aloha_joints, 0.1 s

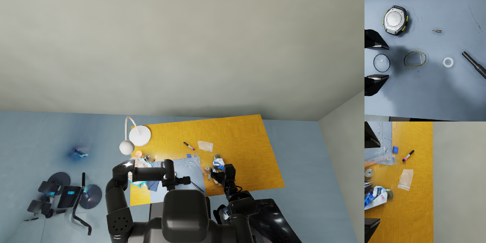R joints 28 -12 -11 -160 -28 79 -7, 353 -233 237, 78 11 -62, 14 -99 -1, 107. L joints -55 27 -97 -106 70 78 17, 263 75 13, 0 0 -100, -99 -14 0, 43. Camera 75 17 1391, 45 -1 -89, 2 -100 2
[-0.959, 0.471, -1.693, -1.851, 1.229, 1.369, 0.292, 0.40, 0.486, -0.212, -0.200, -2.785, -0.490, 1.382, -0.124, 1.00]

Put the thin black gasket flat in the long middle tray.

[-0.959, 0.473, -1.693, -1.855, 1.235, 1.371, 0.300, 0.24, 0.486, -0.212, -0.200, -2.785, -0.490, 1.382, -0.124, 1.00]
